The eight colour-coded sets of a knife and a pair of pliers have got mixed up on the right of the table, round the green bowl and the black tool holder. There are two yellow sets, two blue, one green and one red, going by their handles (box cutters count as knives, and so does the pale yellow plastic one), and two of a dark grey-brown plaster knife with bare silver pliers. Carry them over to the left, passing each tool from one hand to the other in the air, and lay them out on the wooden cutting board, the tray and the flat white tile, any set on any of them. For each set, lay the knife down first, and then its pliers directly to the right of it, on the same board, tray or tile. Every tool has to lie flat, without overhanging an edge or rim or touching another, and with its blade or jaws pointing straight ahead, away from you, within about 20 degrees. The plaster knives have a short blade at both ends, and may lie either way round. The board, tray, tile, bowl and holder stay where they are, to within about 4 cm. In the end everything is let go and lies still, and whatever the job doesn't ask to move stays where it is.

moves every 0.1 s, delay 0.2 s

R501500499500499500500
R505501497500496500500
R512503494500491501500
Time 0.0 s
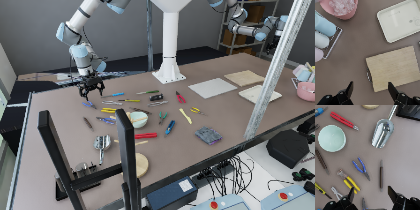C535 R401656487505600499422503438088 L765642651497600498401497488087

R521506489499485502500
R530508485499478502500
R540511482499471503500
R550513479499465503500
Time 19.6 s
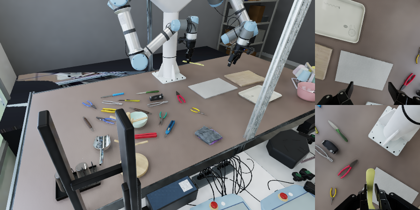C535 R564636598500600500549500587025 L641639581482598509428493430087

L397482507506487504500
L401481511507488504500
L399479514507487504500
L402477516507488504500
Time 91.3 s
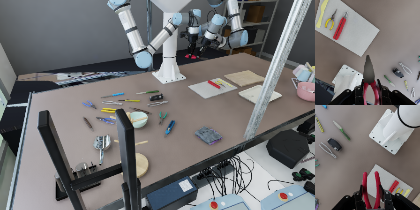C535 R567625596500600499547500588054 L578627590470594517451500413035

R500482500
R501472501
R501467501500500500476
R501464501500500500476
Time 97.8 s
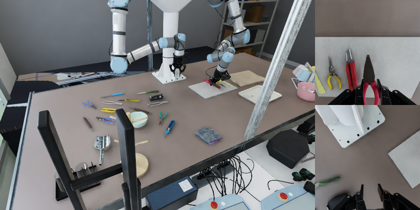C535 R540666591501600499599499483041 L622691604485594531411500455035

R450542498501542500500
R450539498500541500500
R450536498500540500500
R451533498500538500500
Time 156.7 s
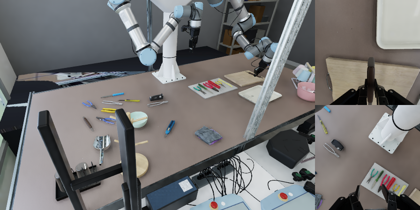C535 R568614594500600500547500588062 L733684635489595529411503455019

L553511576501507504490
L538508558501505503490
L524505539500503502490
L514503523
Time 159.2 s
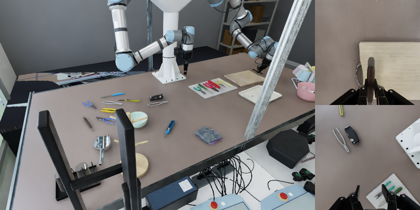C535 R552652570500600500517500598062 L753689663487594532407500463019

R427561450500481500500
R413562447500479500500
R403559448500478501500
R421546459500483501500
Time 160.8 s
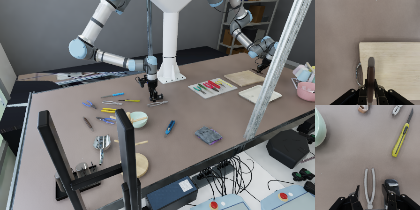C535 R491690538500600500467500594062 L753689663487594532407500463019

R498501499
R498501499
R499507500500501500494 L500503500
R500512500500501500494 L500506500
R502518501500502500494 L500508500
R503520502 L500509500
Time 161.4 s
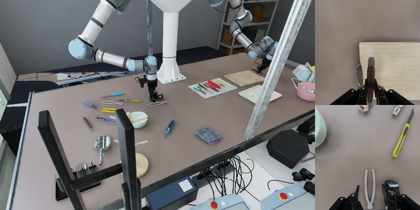C535 R490690538500600500467500594062 L753689663487594532407500463019

R502522501 L500512500
R501523501 L500515499
R500518501 L499513499
R500516500 L499512499
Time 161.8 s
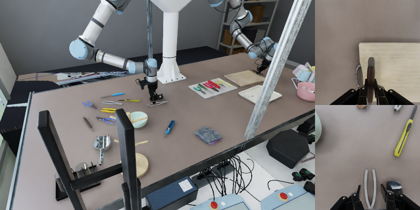C535 R491695538501600500468500595056 L754691663487594532407500463019

R500514500 L499511500
R499511500 L500509500
R499509500 L500508500
R499506500500500501460 L500505500500500500514
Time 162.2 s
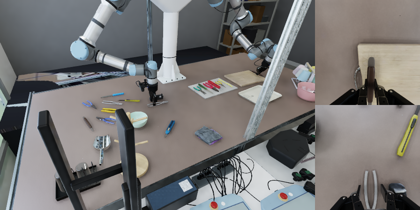C535 R491699538501600500468500595056 L753694663487594532407500463019

R499504500500500501460 L500503500500500500510
R499503500500500501460 L500502500500500500510
R499502500 L500501500500500500510
R499502500500500500461 L500501500500500500508
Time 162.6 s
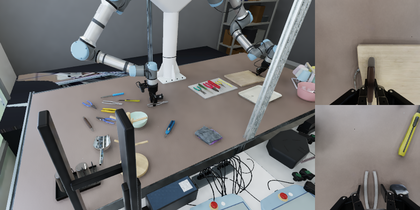C535 R491700538500600500468500595048 L754695663487594532407500463020

R498502500500500500463
R498499500500500500463 L500497500
R498496500500500500463 L500494500
R498485500 L500483500
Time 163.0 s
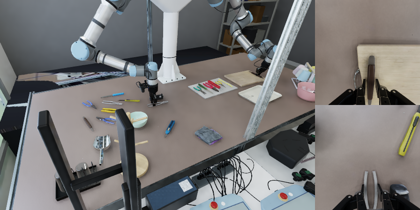C535 R492700538500600500468500595038 L754696663487594532407500463029

R498474500 L500472499
R504459503 L495459498500500500529
R508448507 L490448496500500500529
R507456507 L490457496500500500529
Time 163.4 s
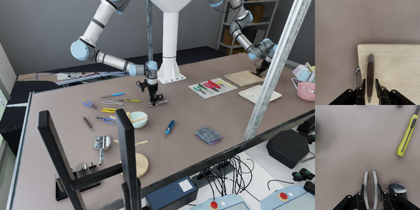C535 R491698539500600500468500595038 L753693663487594532407500463029

R505468505 L492468497500500500529
R503481503 L495481499500500500517
R501490501 L498490500
R501495500 L499495500
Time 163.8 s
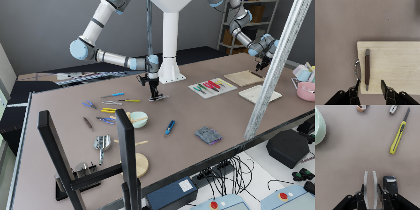C535 R493688540500600500468500595038 L751683662487594532407500463057

R501497500 L500497500
R500498500
hold
hold
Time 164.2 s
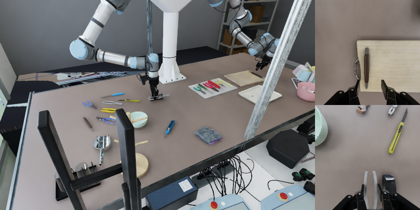C535 R493686540500600500468500595038 L751681662487594532407500463058

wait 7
R505499502500501500490
R517497507500504500490
R536493515500509500490
R558488526500514501490
R579481539500520501490
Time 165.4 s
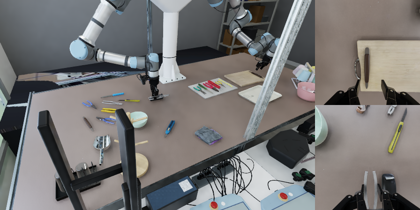C535 R494685541500600500470500595038 L751681662487594532407500463058

R596472552500525501490
R608462565500529501490
R585467554500523500490
R588459563500526500490
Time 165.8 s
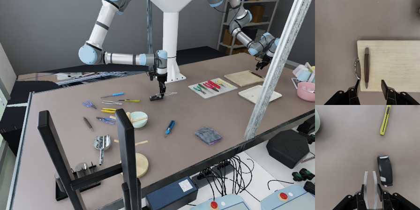C535 R511682548500600500484500599038 L751681662487594532407500463058

R587449570499527500490
R591438581499531500490
R571448566500525500490
R568441570500526500490
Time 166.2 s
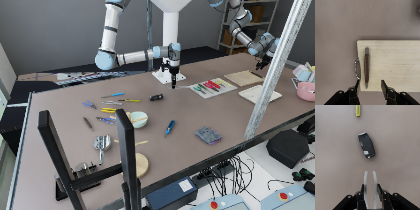C535 R534672563500600500506500600038 L751681662487594532407500463058

R561437570500525500490
R557432572500526500490
R551431570500525500490
R541438560500521500490
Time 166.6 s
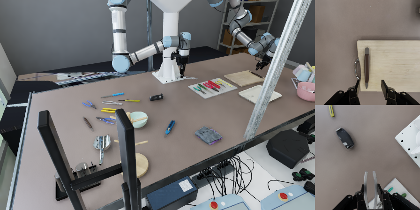C535 R551658579500600500529500596038 L751681662487594532407500463058

R529451546500516500490
R518467530500510500490
R510481518500506500490
R505490510500503500490
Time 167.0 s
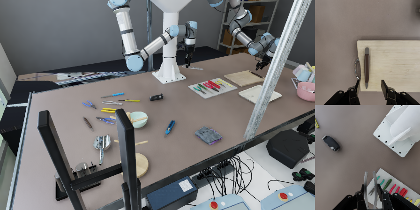C535 R562643594500600500546500589038 L751681662487594532407500463058

R502495506
R501498503
R500499502
R500499502
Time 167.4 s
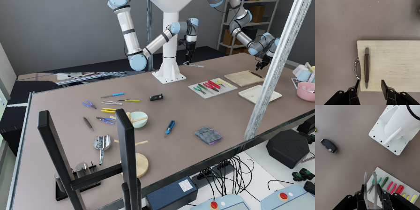C535 R564640597500600500549500587038 L751681662487594532407500463058

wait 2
L498500497
L492498487500499499500
L482497472500498498500
L469494453499496497500
L454491434499494496500
L438488417498492496500
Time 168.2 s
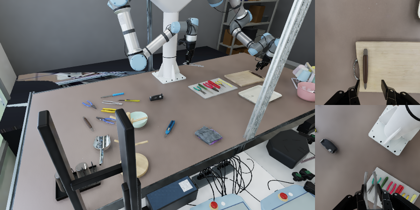C535 R564639597500600500549500587038 L749681659487594532408500462058

L421484403498490495500
L433487422498492496500
L419484416498491496500
L403481412498489497500
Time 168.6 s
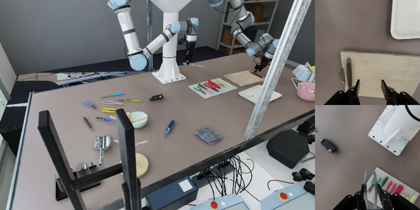C535 R564639597500600500549500587038 L736678641489595530410503456058

L420484430498491498500
L400479422498489498500
L382474420497488498500
L402478436498490498500
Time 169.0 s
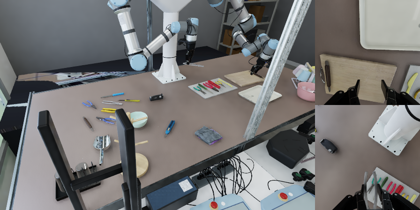C535 R564639597500600500549500587038 L716674622489596528414505449058

L382472433497488499500
L411478453498491499500
L390472449498489500500
L369464449498487501500
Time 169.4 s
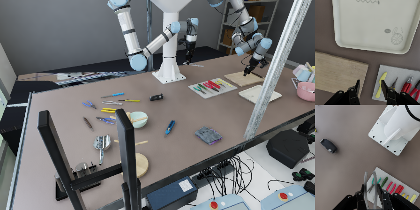C535 R564639597500600500549500587038 L691669605488596525419505441058

L391469460499489501500
L373462461499487502500
L406471474499490502500
L388463476499489502500
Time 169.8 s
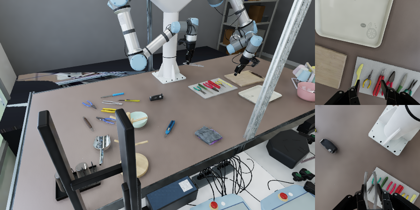C535 R564639597500600500549500587038 L664662593486597522425504434058

L374455479499487503500
L396462485500489503500
L385456489500488503500
L382452495501487504500
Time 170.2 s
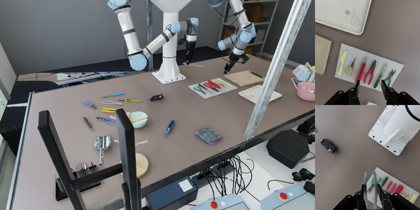C535 R564639597500600500549500587038 L637654587483596520432503427058

L406461498501490503500
L403456502501489504500
L405455506501489504500
L406453509502489505500
